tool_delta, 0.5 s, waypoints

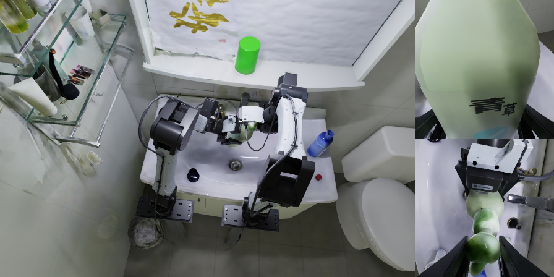R 194 724 452, -23 94 24, 0 -25 97, 33. L 151 864 490, 91 41 -7, -16 19 -97, 71. Camera 1031, 1 88 48, 100 -2 0

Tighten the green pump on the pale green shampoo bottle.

R500499511501501526496 L501499500500501500459
